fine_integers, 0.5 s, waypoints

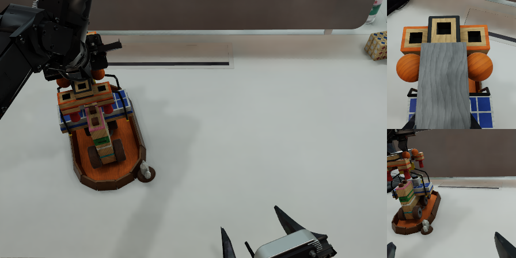R 203 -77 200, 94 35 0, 35 -94 1, 87. L 509 230 250, 66 22 -72, 31 -95 -1, 40. Camera -1 3 698, 61 1 -79, 0 -100 -2
20293,-7702,19952,-20238,-3745,-20294,8682,50851,23014,25040,-27686,-4373,-11114,3989

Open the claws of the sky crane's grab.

20306,-7696,19962,-20239,-3746,-20294,8744,50945,22914,23011,-27776,-4427,-11125,2669
